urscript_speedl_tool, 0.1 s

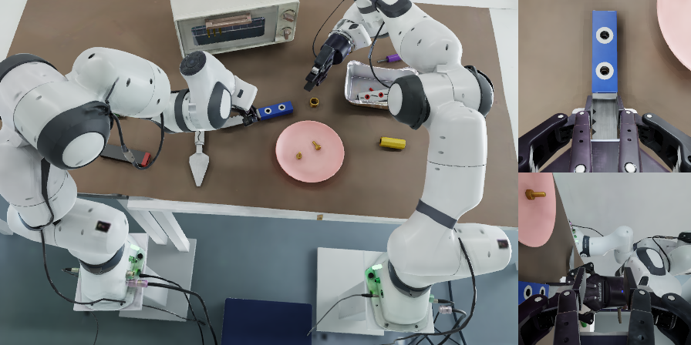R 159 983 681, -57 2 -82, -4 -100 0, 40. L 6 1097 644, 42 90 13, 29 1 -96, 30. Camera 1111, 2 92 38, 100 -2 0

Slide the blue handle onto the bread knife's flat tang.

speedl(in_tool([0.000, 0.000, 0.000, 0.00, 0.00, 0.00]), a=5) # right
rq_move(137) # right
speedl(in_tool([-0.001, -0.002, -0.005, 0.00, 0.00, 0.00]), a=5) # left
rq_move(242) # left
